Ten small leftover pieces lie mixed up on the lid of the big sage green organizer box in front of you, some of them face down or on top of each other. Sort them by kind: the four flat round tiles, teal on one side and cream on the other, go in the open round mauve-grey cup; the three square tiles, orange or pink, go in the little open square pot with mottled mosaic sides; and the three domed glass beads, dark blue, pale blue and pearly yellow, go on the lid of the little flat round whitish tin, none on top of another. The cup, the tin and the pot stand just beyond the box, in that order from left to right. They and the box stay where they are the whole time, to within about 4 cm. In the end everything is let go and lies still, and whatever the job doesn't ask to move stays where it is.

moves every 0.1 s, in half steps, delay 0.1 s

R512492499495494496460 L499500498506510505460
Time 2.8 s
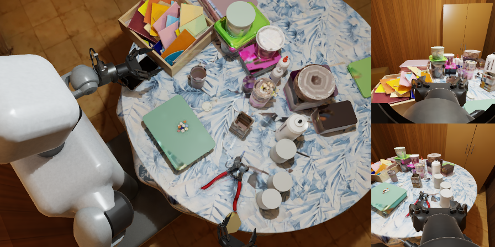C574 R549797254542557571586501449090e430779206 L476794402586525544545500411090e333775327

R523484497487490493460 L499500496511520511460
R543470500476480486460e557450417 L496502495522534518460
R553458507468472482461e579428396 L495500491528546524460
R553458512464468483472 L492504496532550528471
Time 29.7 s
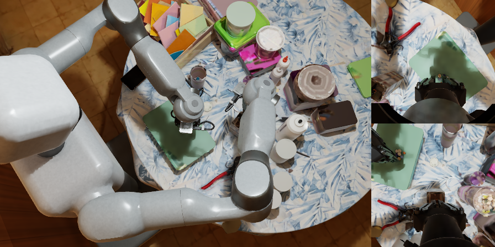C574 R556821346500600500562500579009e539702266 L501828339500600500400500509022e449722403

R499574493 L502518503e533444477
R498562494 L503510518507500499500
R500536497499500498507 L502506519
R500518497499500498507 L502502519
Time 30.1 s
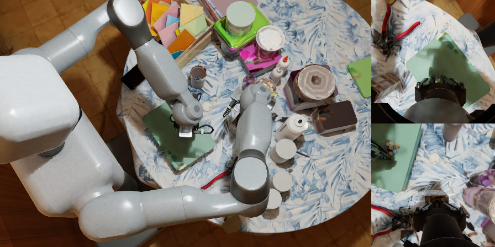C574 R556835345499600500562500579010e539709269 L501832338499600500400499507022e453716400

R503504498500500500506 L502500519
R503498498 L502500522
R505476496 L501502514500500500486
R505458496 L500502510500500500486
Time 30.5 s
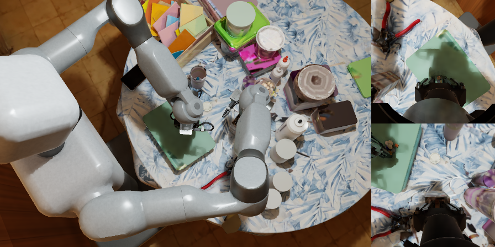C574 R555835345499600500562501579015e539709269 L501832340499600500400499507020e453716400

R504432499 L501502504500500500491
R503420500
R505420504 L500490503
R507430502 L500480503
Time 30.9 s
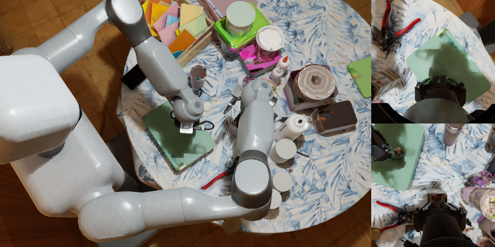C574 R555823345499600499562501579015e539703266 L501832341499600500400499507012e452715401

R506458501 L507458509502500499505
R504482499e497478500 L511440514
R500498497e498484504 L515448516
R503498498 L514466515
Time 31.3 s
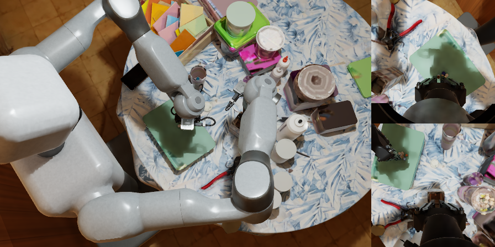C574 R556816345499600500562500578015e538698265 L503823344500600501400500506012e451710402

L506486508
L505494504
hold
hold
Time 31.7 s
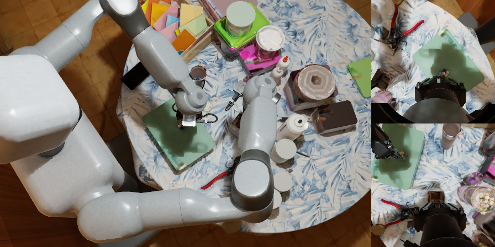C574 R556816345499600500562500579015e538696264 L503821345500600501400500506012e451708403

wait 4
R492492483500490500500
R485482468500478500500
R475468436500462500500 L514500522
R467460412500450500500 L530500542
R462464398500446500500 L557516580
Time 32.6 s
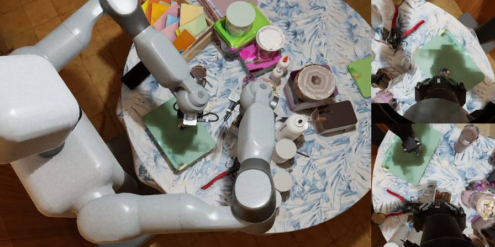C574 R552812337500600500543500590015e538692257 L505821346499600500400499507012e451708403

R460472397502446499500 L573534603
R456482395500446500500 L567560603
R456486395500448500500 L555576587e504566492
R460492402501450502500 L531562549e502562493
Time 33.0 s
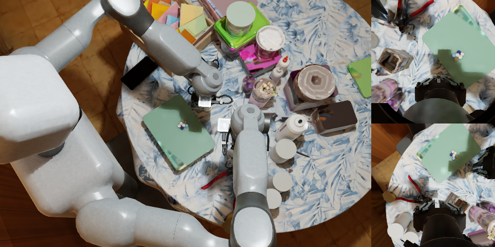C574 R542807315501600499497501600015e534687235 L519831366500600501400500508012e451712403

R460496409501454502500 L515540526
R474498437501472502500 L509516508
R482498463501486502500 L502508503
R496498485
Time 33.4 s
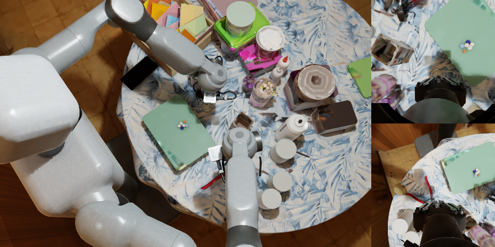C574 R536806302500600500474500597015e530688221 L521835369500600501400500506012e451718402

R499500496 Le495512504
Le495512504
L496502498
L498500501
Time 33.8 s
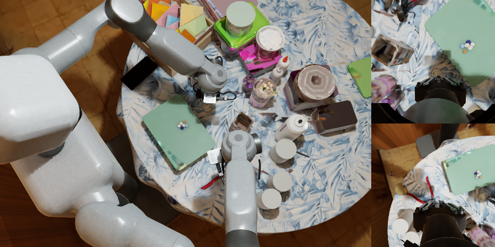C574 R536806301500600500473500596015e529688219 L521836369500600501400500507012e451719402

hold
hold
hold
hold
hold
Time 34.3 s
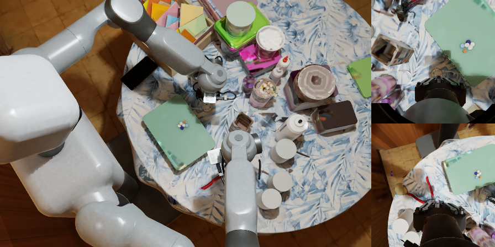C574 R536806301500600500473500596015e529688219 L521836369500600501400500506012e451720402

hold
L499520496
L498536491
L497540492
L499534498e496536495
L501522502e493532498
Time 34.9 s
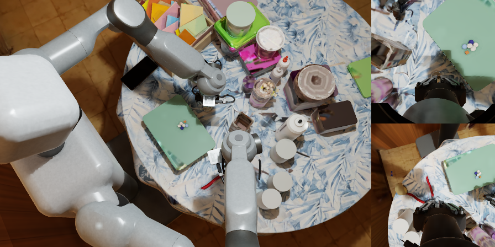C574 R536806301500600500473500596015e529688219 L521842368500600501400500507012e451724401

L500514497
L503504500500500500514
L501502502500500500508
L502502499500500500505
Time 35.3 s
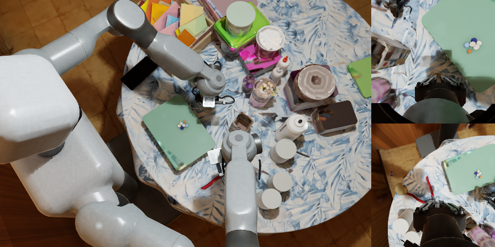C574 R536806301500600500473500596015e529688219 L521844368500600501400500506021e450728400

Le496510501
L502492499e494508505
L499482498
L500456500
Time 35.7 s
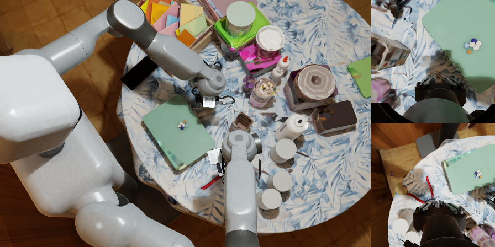C574 R536806301500600500473500596015e529688219 L520843368499600501400499506020e450727401

L503434500
R486500521500496500500 L507436499
R470500543500494500500 L504452499e490488513
R444502584500488500500 L485456504500508500500e477486523
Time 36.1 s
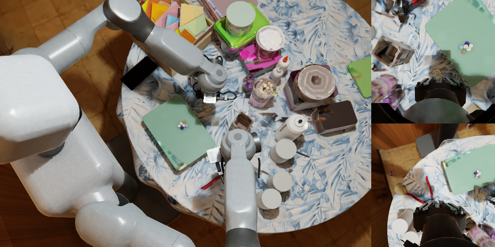C574 R534806305500600500472500596015e531687225 L521832368499600501400499506020e447721405

R423506610500482500500 L472452509499512498500
R413516623498478501500 L442428527500522500500
R415524622498478501500 L420408537500530500500
R417542618499480498500 L403412545502534499500
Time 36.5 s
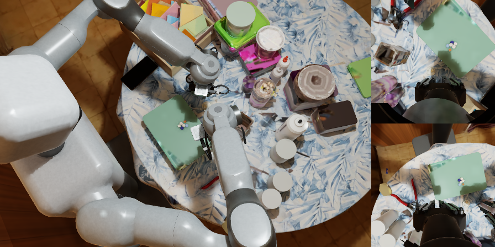C574 R520809327500600500462500592015e535686248 L510818374499600500402499520020e436714413

R417554615499480498500 L392426543502534499500
R419566601498480501500e495554638 L379448546500534500500
R427570592500482503500e489562620 L377462550500534500500
R450554559500488503500 L380480548500530500500
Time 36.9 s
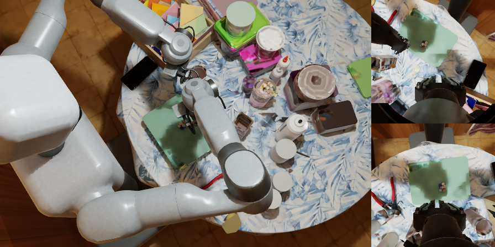C574 R507820347500600500452500587015e536692273 L487807384500600500410500543020e414704423

R469532535498492501500 L389490543500528500500
R487512515 L424496529500520500500
R492504506 L457498516500510500500
R497500502 L486498505e484486499
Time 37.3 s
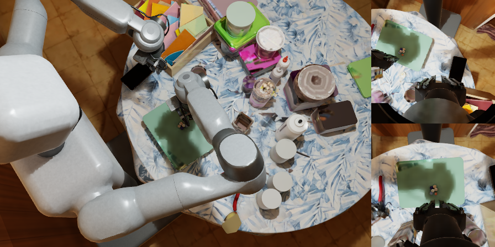C574 R503824351500600500449500586015e535697281 L470806391500600500416500555020e396702427

R497500502 L497498502e499486498
R497500502
R497500502
hold
